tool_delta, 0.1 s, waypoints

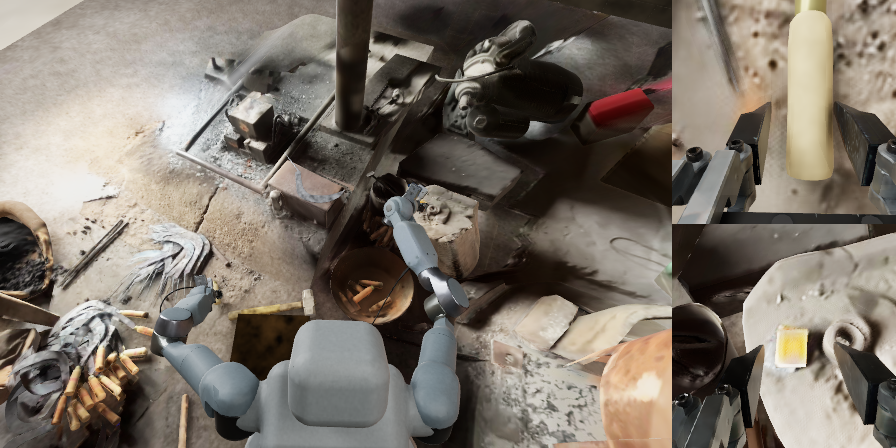R 376 1232 893, 48 65 59, 78 0 -63, 48. L -523 1594 611, -13 92 38, 95 0 32, 41. Camera 1614, 1 85 53, 100 -2 0

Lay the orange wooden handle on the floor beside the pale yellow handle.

R499500500501501500499 L513507452500500499501
